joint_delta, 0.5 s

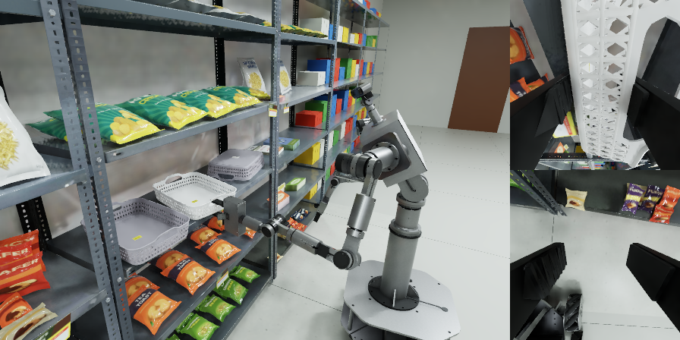R joints 117 -89 -58 -78 10 52 -10, 525 -426 -424, 32 -3 -95, 0 -100 3, 72. L joints 56 65 -100 -94 -38 4 -79, 815 458 13, 94 -33 0, 0 0 100, 49. Base. Head 26 32. Camera 204 1488 615, 36 -87 -34, -92 -38 0

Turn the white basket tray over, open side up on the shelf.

L501498505505495486498516 E500499
